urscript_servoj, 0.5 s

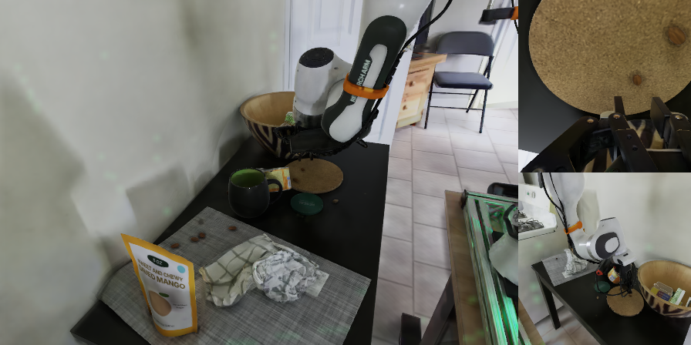R joints 21 27 -39 -138 -19 172 69, 514 -208 63, 14 -36 -92, 90 44 -3, 32. Camera 296 565 531, 36 -75 -55, -91 -41 -4
servoj([0.3714, 0.4659, -0.6821, -2.4004, -0.3232, 3.0077, 1.1988])
rq_move(164)

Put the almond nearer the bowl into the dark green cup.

servoj([0.3521, 0.4658, -0.6547, -2.4119, -0.3255, 3.0456, 1.1950])
rq_move(162)
